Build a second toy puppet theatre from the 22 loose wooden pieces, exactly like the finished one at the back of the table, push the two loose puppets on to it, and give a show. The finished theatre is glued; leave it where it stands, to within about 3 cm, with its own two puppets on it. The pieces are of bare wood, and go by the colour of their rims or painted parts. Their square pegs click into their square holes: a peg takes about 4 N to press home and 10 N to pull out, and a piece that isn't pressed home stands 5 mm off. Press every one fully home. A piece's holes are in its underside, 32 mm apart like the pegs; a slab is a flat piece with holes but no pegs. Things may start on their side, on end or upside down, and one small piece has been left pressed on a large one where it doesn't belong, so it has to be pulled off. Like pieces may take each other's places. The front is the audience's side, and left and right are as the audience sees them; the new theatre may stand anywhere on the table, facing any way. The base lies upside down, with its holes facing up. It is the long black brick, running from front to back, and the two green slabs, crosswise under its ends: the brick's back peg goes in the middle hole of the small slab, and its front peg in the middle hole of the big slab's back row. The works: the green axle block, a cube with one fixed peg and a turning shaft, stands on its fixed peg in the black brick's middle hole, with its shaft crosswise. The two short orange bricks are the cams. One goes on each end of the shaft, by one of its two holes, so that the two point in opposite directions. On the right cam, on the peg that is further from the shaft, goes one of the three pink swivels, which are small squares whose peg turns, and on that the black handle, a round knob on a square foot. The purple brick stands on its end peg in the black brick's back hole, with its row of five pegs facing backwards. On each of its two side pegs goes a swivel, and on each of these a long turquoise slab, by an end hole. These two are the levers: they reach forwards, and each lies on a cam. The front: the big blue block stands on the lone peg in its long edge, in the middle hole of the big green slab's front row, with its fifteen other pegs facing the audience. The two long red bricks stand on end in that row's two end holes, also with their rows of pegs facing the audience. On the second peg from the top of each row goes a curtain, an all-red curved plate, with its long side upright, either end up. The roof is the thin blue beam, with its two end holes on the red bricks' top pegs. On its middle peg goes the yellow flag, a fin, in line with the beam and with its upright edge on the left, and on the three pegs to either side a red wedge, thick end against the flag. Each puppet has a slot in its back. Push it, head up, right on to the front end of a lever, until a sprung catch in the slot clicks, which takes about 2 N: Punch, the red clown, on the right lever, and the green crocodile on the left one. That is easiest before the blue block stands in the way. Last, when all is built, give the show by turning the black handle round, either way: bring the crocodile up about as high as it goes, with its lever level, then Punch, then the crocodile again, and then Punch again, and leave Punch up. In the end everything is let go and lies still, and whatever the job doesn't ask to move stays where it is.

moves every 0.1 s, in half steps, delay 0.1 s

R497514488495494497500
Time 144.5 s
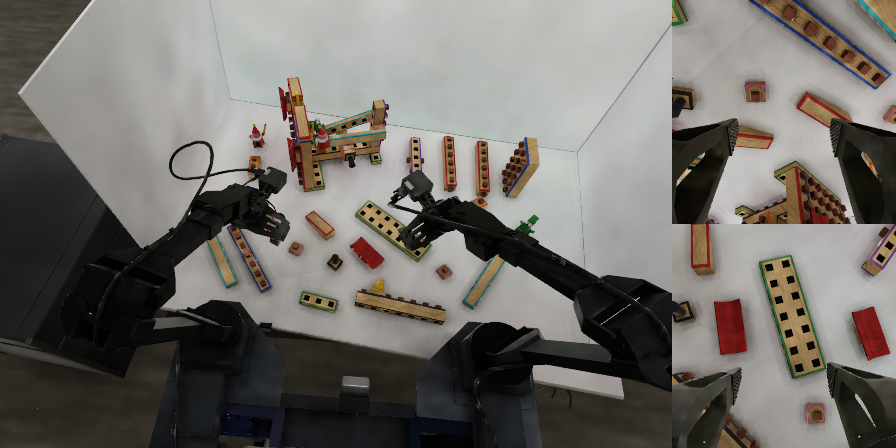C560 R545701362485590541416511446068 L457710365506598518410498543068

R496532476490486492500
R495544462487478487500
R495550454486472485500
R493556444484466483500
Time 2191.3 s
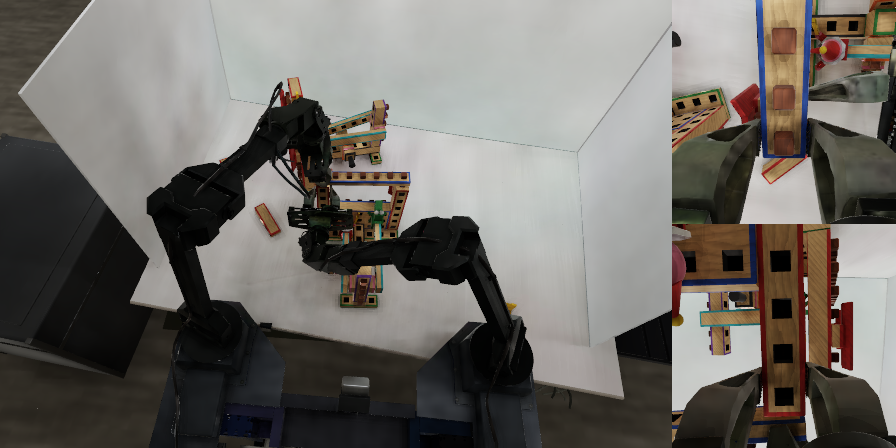C560 R493703392504524597600501496031 L492695392514599502498502400031

R483494481506494501490 L504510489
R483494481507494503490 L503512487497502505490
R484494483507494503490 L503512487495502505490
R482494484505494503490 L503512487495502505490
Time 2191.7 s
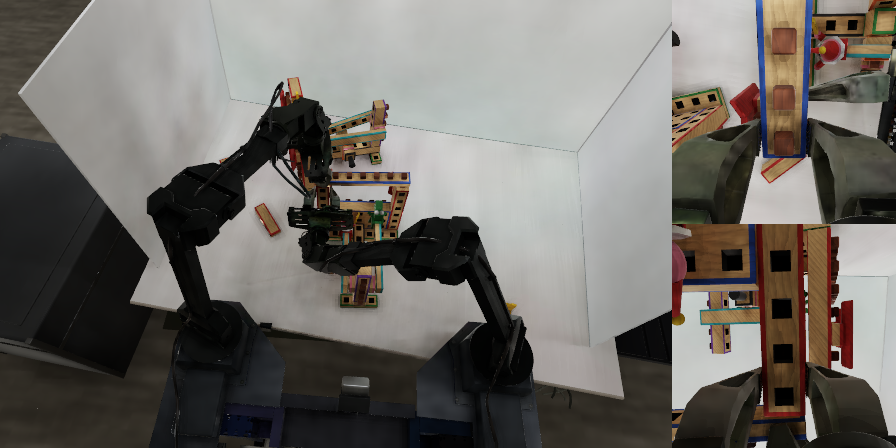C560 R492703392504523597600501496031 L492695391514599501498501400031

R482496486505494503490 L502512491
R484498485503496503490 L504514493
R485496489 L504514493
R485496487503494503490 L504514493
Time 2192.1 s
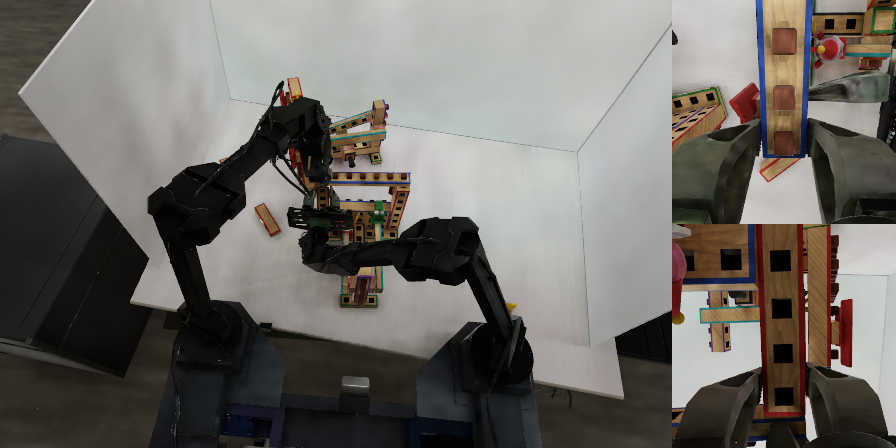C560 R492702391504522597600501496031 L492695391513599500498501400031

R485498487503494503490 L504512491
R485494487503494503490 L504512493
R485496487503496503490 L504512491
R485496487503496503490 L504514491
R485498487502494501490 L504512491
R487498487502494501490 L504512491
R485496487503494503490 L504512493
R485496487503496503490 L504514493
R485496487503494503490 L503512493
R485496487503496503490 L506512492
R487498487 L504514493
R484496485502494501490 L504512491
R485498487503494503490 L504512493
R488496491502496501515 L504512493
R486490495500496500515 L504516491
R490488502500496498518 L504512493
R493486506497498497508 L502512491
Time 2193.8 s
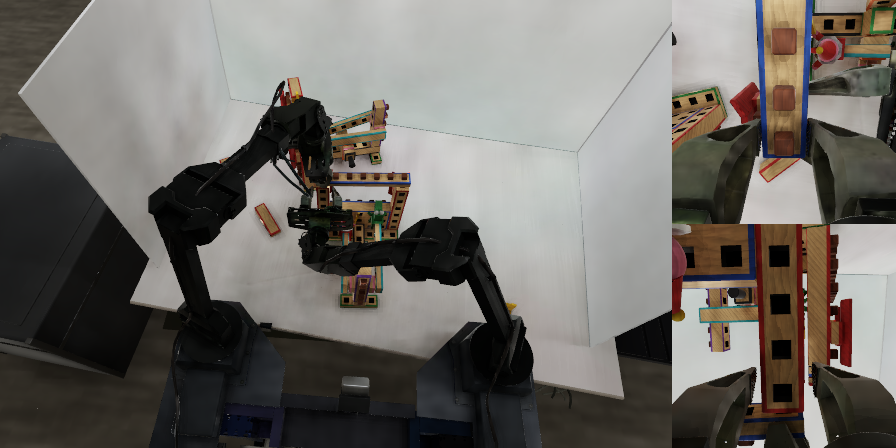C560 R492702391503522597600500497045 L492695391513599500498500400031

R495488505 L503512493
R494484501 L502512491
R492482502 L503510493
R490482500 L504512491
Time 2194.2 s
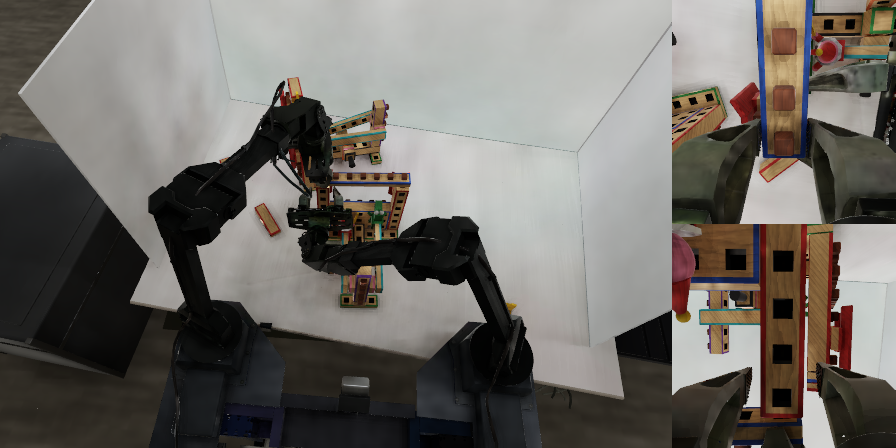C560 R492703392503524597600498497051 L492695391513599500498500400031

R492482502 L504510493
R492482502 L504512491
R492482502 L504512493
R492484500 L503512493
R494484499 L502512491
R492482500 L504512493
R492482500 L504512493
R492484500 L502512491
R492482500 L502514491
R492482500 L504510491
R489482498 L502514491
R492482500 L503512493
R492480502503498505500 L504512493
R492484500 L504512493
R492482500 L504512493
R492484500 L503512493
R492482500 L504512493
R492484500 L504512491
R491482498 L503512493
R494484499 L503512493
R494486499 L504512491
R492484500 L504510491
R494486499 L500512492
R491484498 L502512491499502506490
R494486499 L504510491499502506490
R493488497 L502512491499500506490
R494486499 L501512487497502507490
R494486499 L503512487497502505490
R493486497 L502510489
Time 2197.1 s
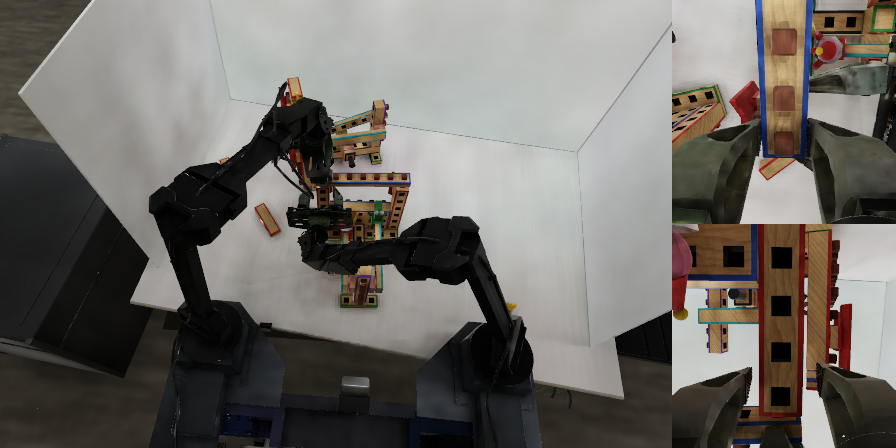C560 R492703392503524597600498497051 L492695391511599501499501400031

R494486499 L502512489
R493486497 L502510489
R489484498 L501510487
R494486499 L501510487499502504490
R494488499 L501510485
R494486499 L502510483499502504490
R494486499 L503510485
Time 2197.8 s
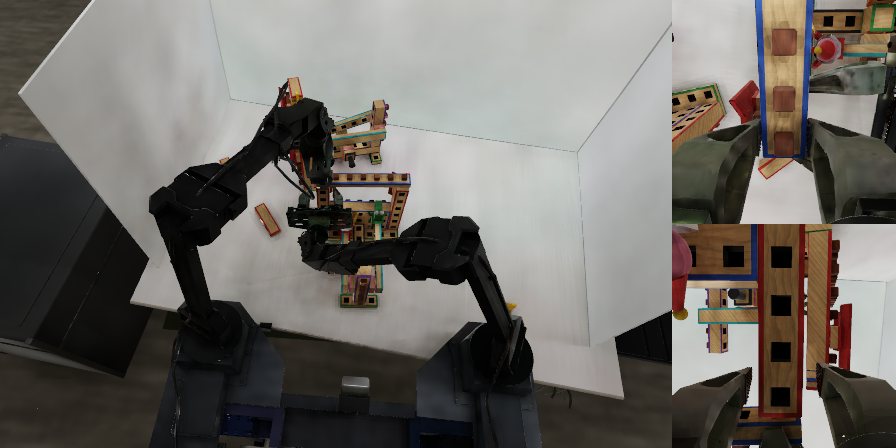C560 R492703392503524597600498497051 L492695390510599500499501400031

R496488499 L502508489499502504490
R493488497 L502510489
R494486501 L502508489
R493486497 L504510489
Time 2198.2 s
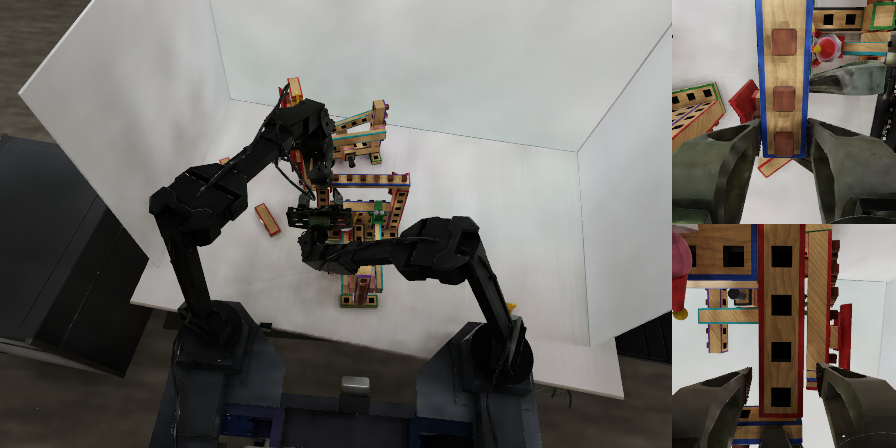C560 R492703392503524597600498497051 L492695390510600501499501400031

R494486499 L502508489
R494488499 L502510489
R494486499 L504508491
R494486499 L504508489
R494486499 L502508489
R492484500 L502508491
R496486501 L504508489
R494486499 L502508491
R494486499 L502510489
R494488499 L502508489
R494490499 L504508489
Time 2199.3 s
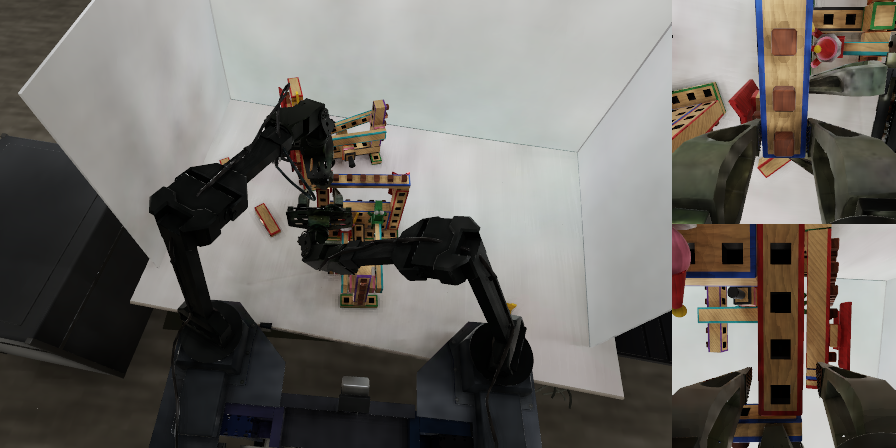C560 R492702392503524597600498497051 L492695390509600501499501400031

R496490499 L504508489
R496488499 L504508489
R494490499 L504508489
R496492499 L502508489
R496492499 L502508489
R496490501 L502510489
R493490497 L502508491
R493492497 L504508489
R496492499 L504508491
R496492499 L504508489
R494490499 L504506491
R493492497 L502508491
R496492499 L502508491
R496492499 L501516487497502505490
R496492499 L498524484493504506490
R496492499 L498530484493502506490
R496490499 L494532483493502506490
R496490499 L495532481492502508490
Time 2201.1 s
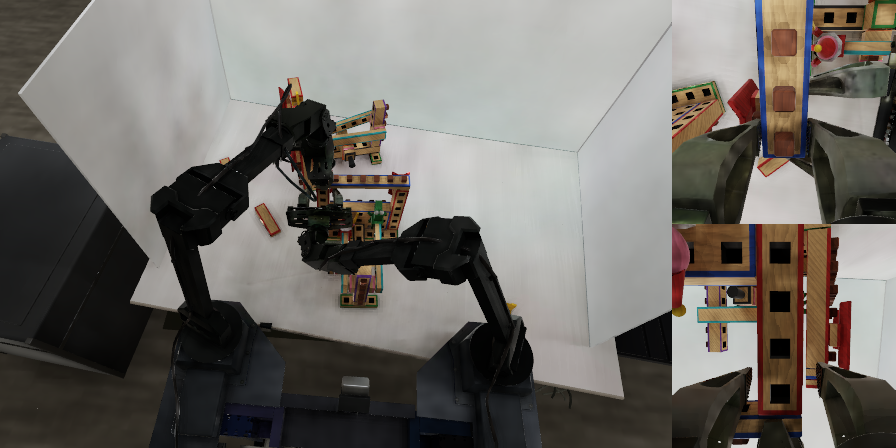C560 R492702392503524597600498497051 L492696390508600501499501400031

R498494499 L495538479492502508490
R496494499 L493540479490504509490
R496494499 L493542477490502509490
R496494499 L491544479490502509490
R496496499 L493542477490504509490
R498496499 L491542479490502509490
R496494499 L491544478490502509490
R498494499 L497532480493502506490
R496494501 L499520486495502503490
R496494499 L502514489496502501490
R498496499 L503508493498502500490
R496494499 L504506493498502500490
R498494500 L503500495500502498490
R496494499 L505500495
R496494499 L503500495
R496494499 L503502495
R498494500 L503500495
R496494499 L503502495
R494492499 L504502493
R498496499 L503500495
R496494499 L501502498
R498496499 L505500497
R496496499 L503500495
R498494500 L505500497
R498496499 L503500495
R496494499 L503500495
R498496499 L503500495
R498496500 L503500497
R496496499 L503502495
R496494499 L503500497
R496496499 L503500495
R498496500 L505500495
R498494500 L504502493
R498496499 L503502497
R498496499 L505498497
L503500495
L503502495
L503500497
L503502495
R496498499 L503500495
L503502495
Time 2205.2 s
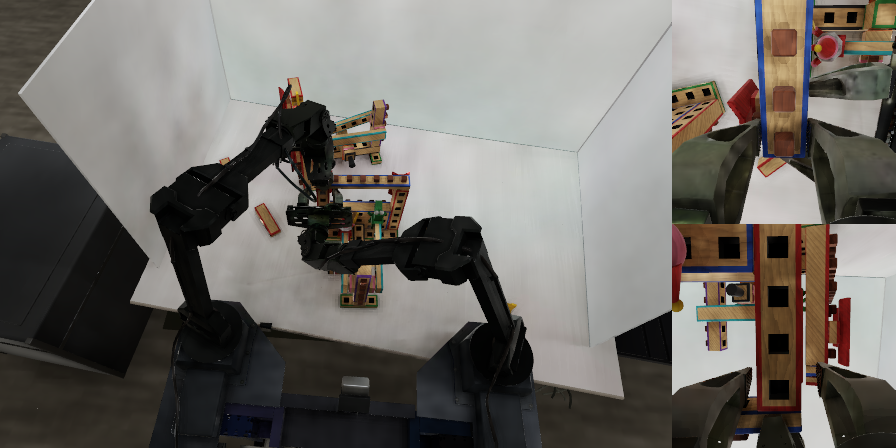C560 R492701392503523597600499497051 L492696390508600501499501400031

L505502495
L503502495
L505502495
L503500495
R499492486 L503500495
R501490471 L503502495
R498486449 L503502495
R498486439 L505502495
R504488427 L505500497
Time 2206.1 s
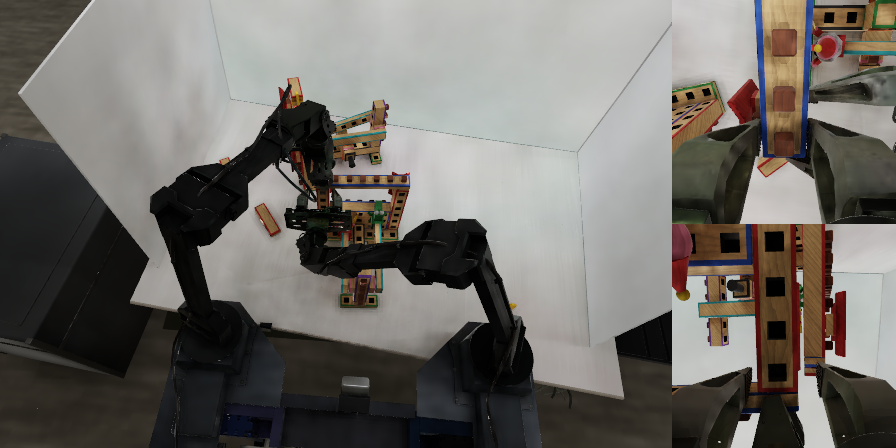C560 R491699388503523597600501497051 L492696390509600501499501400031

R506490419497502497500 L505502495
R506498439 L505500495
R521494450494506499500 L503502497
R542488453489514505500 L503500495
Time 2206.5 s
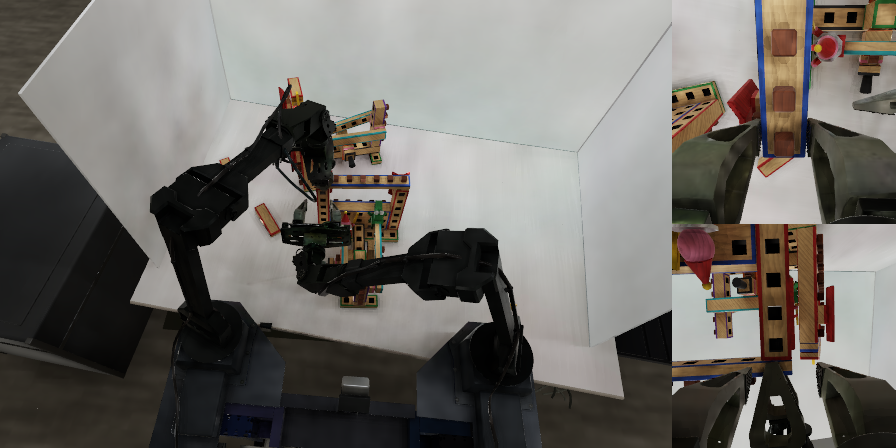C560 R491695377503523597600502496051 L492696390509600501499501400031

R552486457485518508510 L505500495
R551490465484518510510 L503502495
R556494475484520510506 L505502495
R561498478481520508500 L505500495
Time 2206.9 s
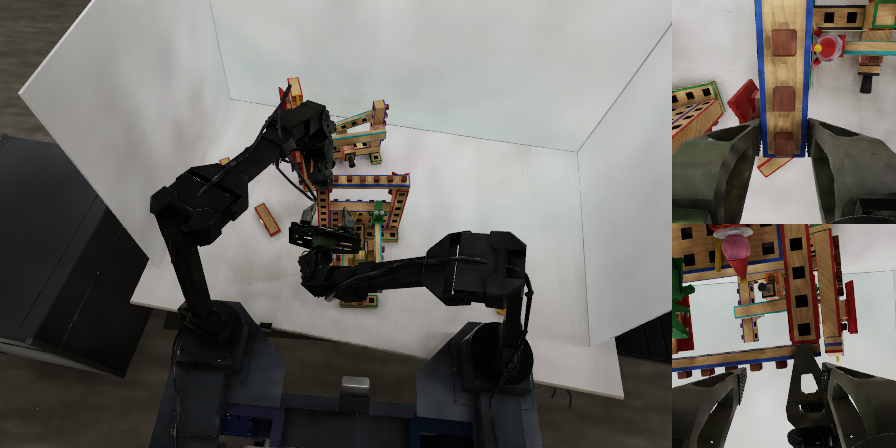C560 R498691371511531594598509485060 L492696390509600501499501400031

R563500479480522511500 L505502495
R567502480478524513500 L503502495
R572506473475526516500 L503502495
R575506468471528517500 L505502495
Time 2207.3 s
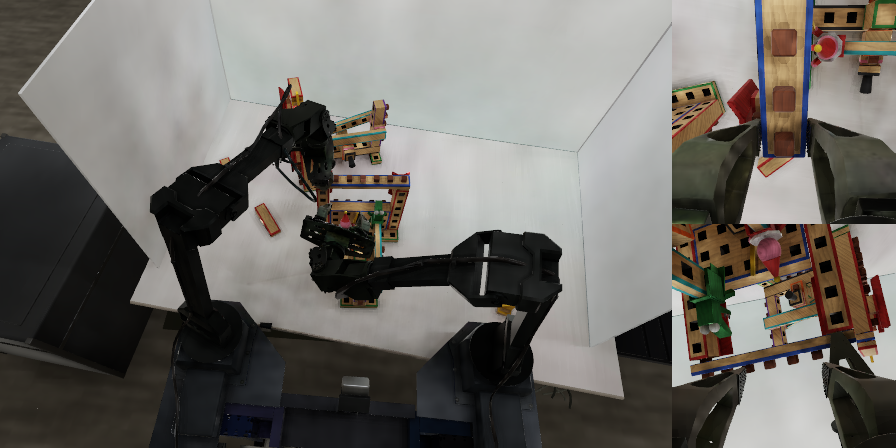C560 R507688367518543588594517472061 L492696390509600501499501400031

R571506461470528519500 L503500495
R568512455470526519500 L503500495
R564516450470526519500 L503500495
R558516448468524522500 L503502495
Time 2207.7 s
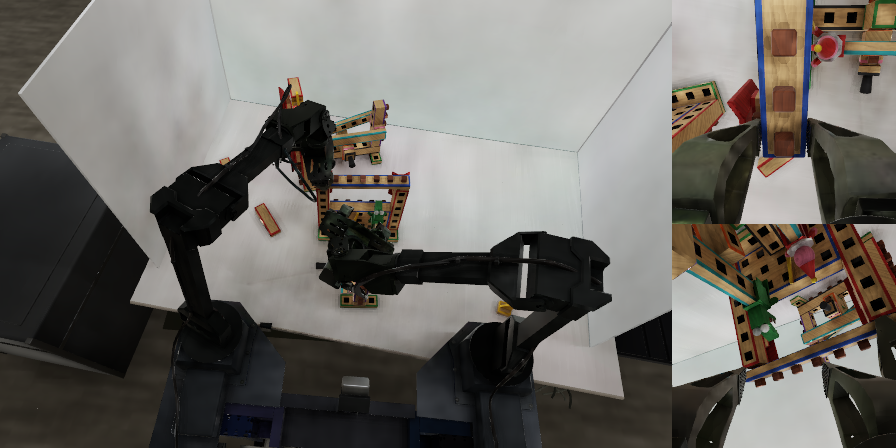C560 R517686360523560577585525454061 L492696390509600501499501400031

R554518450468524522500 L505500497
R552522451469526524500 L503502495
R551528453470528521500 L503502495
R546530459470530521500 L503500495
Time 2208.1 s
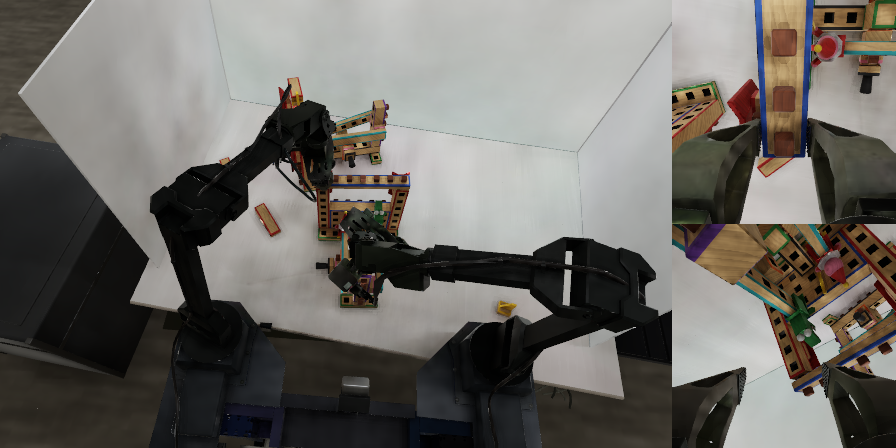C560 R526686352522575562573530438061 L492696390509600501499501400031

R546536469472534519500 L503502495
R548538476475538518500 L505500497
R551542488478542513500 L505502495
R550544494479542509500 L501500496
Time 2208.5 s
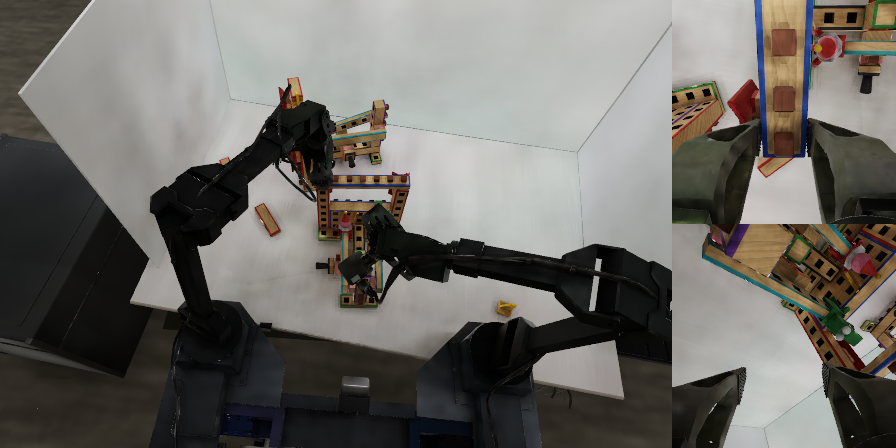C560 R533688347521586547554530421061 L492696390509600501499501400031

R549548501481544506500 L503500495
R552550504482546504500 L503502497
R552550504484546504500 L503502497
R552550504484546502500 L503500495
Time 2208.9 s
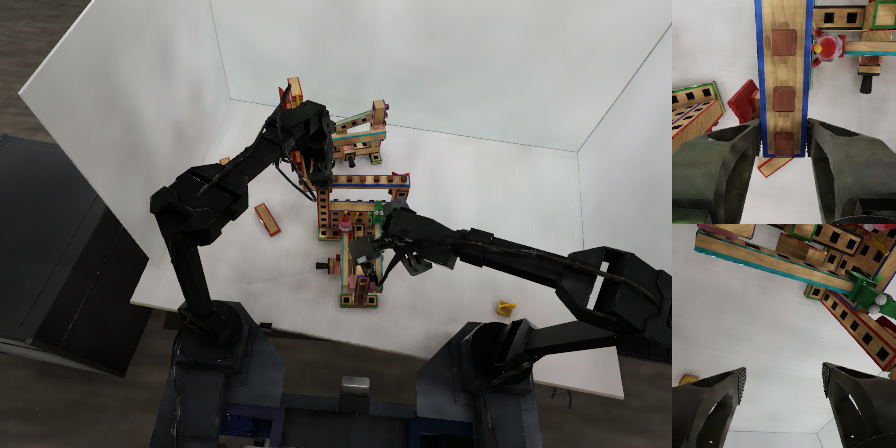C560 R541692348526590534530526408061 L492696390509600501499501400031

R552550502484546502500 L503502495
R551550500484546502500 L503500495
R553550500484546502500 L501500496
R549548497484546502500 L503502495
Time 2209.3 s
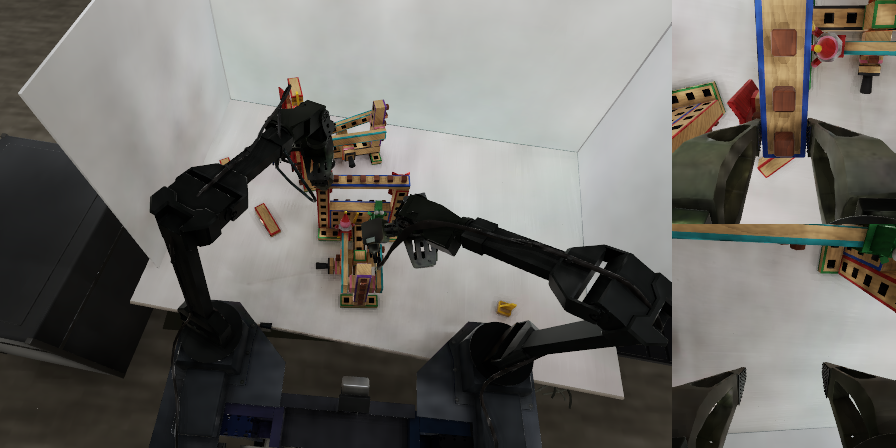C560 R550697350530593521503522402061 L492696390509600501499501400031

R534538494488532501500 L503502495
R529536491488528501500 L503500497
R528536489488528501500 L503502493
R531536491488530501500 L503500495
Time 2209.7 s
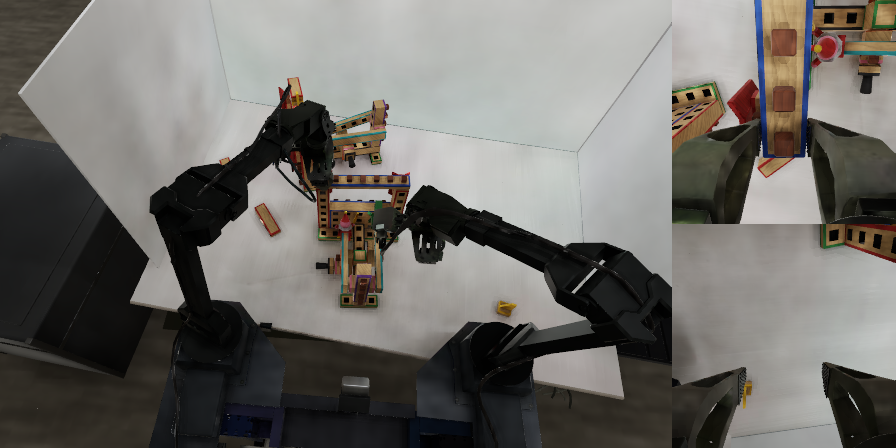C560 R555700351531594512483518403061 L492696390509600501499501400031

R522532491489520498500 L503500495
R518530490491516498500 L503498497
R518530488492518500500 L503500497
R520530489490518500500 L503500497
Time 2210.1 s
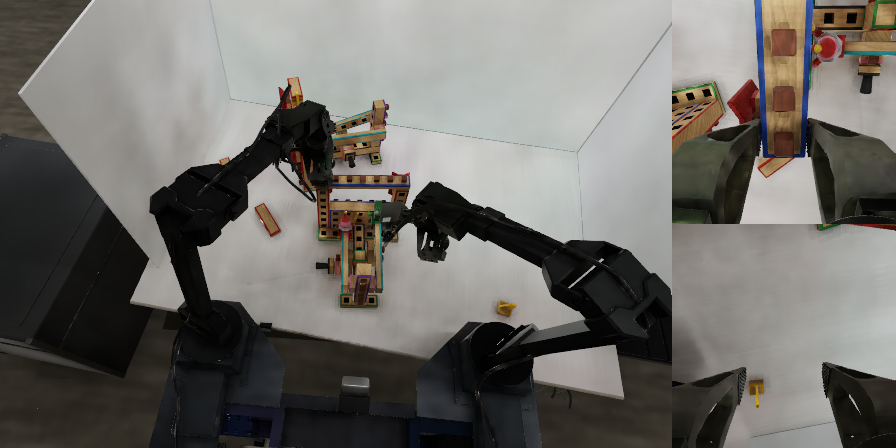C560 R559702351531595507471516406061 L492696390509600501499501400031

R520530487490518500500 L503502495
R518530488490520500500 L503500497
R516528488490516500500 L503500495
R511526487489512498500 L503498497
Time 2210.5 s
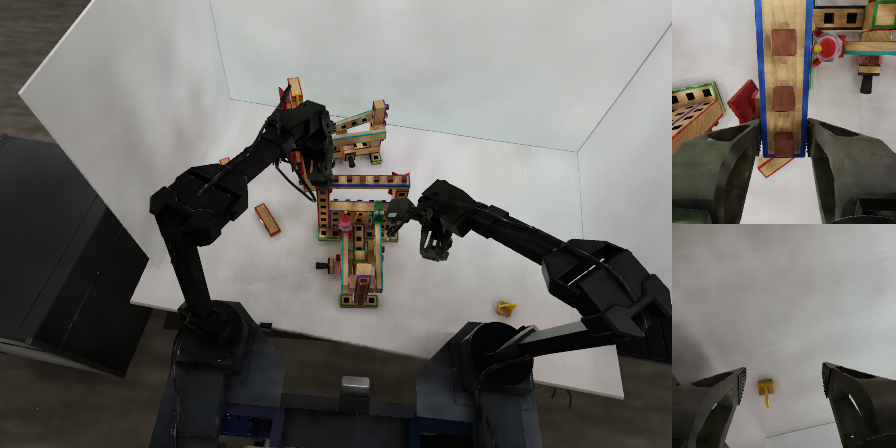C560 R561703351530595503462515409061 L492696390509600501499501400031

R506522488491506498500 L503500497
R503522487491504498500 L503500495
R504520489491504498500 L503500497
R503520487492504500500 L503500495
R504520489492504500500
R502520489494502499500 L503500497
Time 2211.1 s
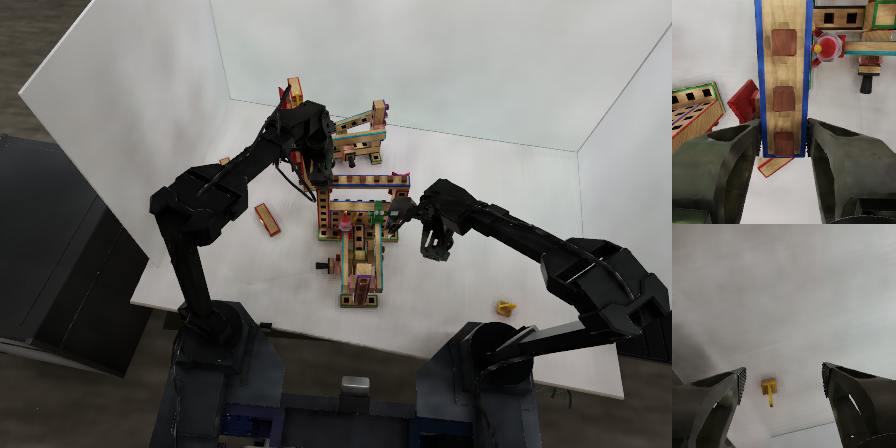C560 R562704351530596502459514410061 L492696390509600501499501400031

R503520487493502497500 L503500495
R502518489493502497500 L503500495
R502518489493502497500 L503502495
R504520489491502498500 L503500495
R504520489491504498500
R502518489491502498500 L503500495
R502518489491502498500 L503500495
R502518489494502499500 L503500495
R500518492494502499500 L503500495
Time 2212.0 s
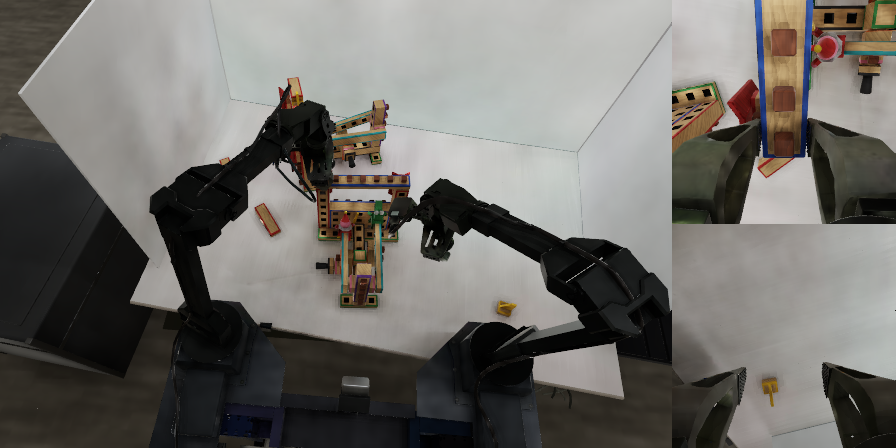C560 R562704351530595501459514410061 L492696390509600501499501400031

R502520489494502499500
R502518489494502499500 L503498497
R501520487491502498500 L503500497
R502518491494502499500 L503500497
R504520489491502498500 L503500497
R504518489491502498500 L503500495
R504518489493502497500 L503500497
R502518489494502499500 L503500495
R502518489493502497500 L503502495
R517526486490518500500 L503500495
R532532486488534503500 L503500495
R541538484486546503500 L503500495
R545542483486548503500
R541540480487548505500 L503500497
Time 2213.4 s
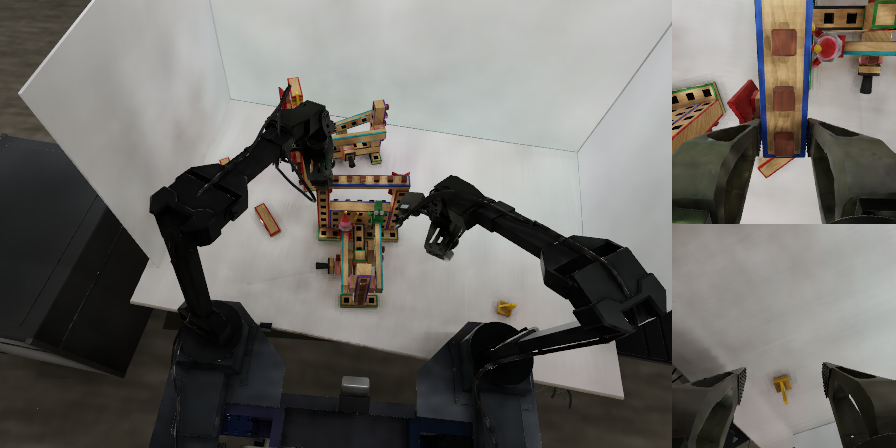C560 R567706351527596494443511419061 L492696390509600501499501400031

R538540479487548505500 L503500495
R536538477487548505500 L503500497
R534536480489548505500 L503500495
R533538476487548505500 L503500497
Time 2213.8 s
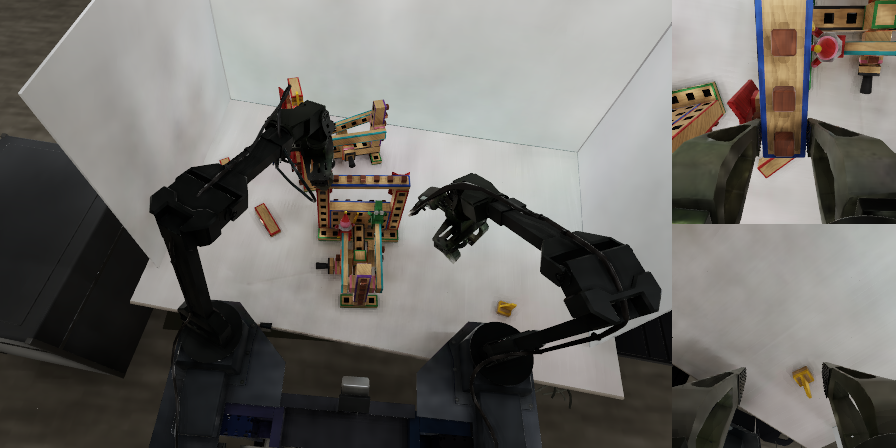C560 R573710350521597485422507437061 L492696390509600501499501400031

R531536476487548507500
R531534474489548507500 L503500497
R529534473489548507500 L503500495
R529534473487548507500 L503504495
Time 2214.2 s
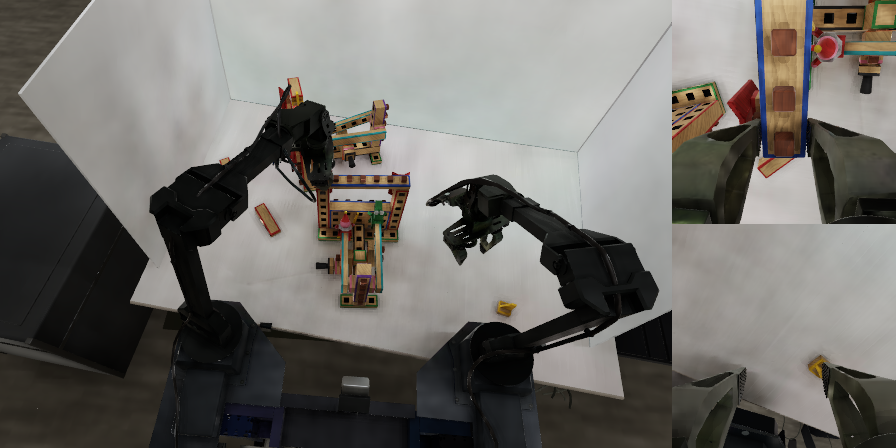C560 R579713348513597478408503461061 L492696390509600501499501400031

R527534473487550507500 L501502496
R525532474487550507500
R522532472489548507500 L501502496
R522532470489548507500 L501502496
